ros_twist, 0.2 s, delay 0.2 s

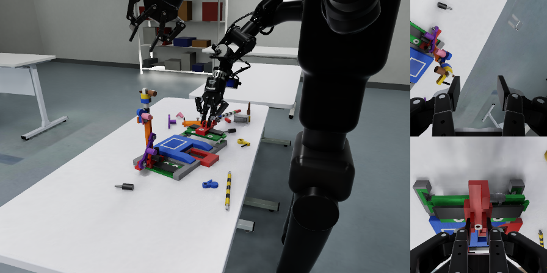R 403 -41 82, 7 50 -86, -98 18 2, 23. L 447 272 393, 54 9 -84, 69 51 51, 49. Camera 28 912 470, 34 -85 -40, -93 -37 0

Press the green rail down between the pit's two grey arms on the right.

right_twist: {linear: {x: -0.002, y: 0.002, z: 0.003}, angular: {x: 0.00, y: 0.01, z: 0.00}}
right_gripper: {position: 0.013}
left_twist: {linear: {x: -0.005, y: 0.135, z: 0.005}, angular: {x: 0.45, y: 0.11, z: -0.04}}
left_gripper: {position: 0.050}
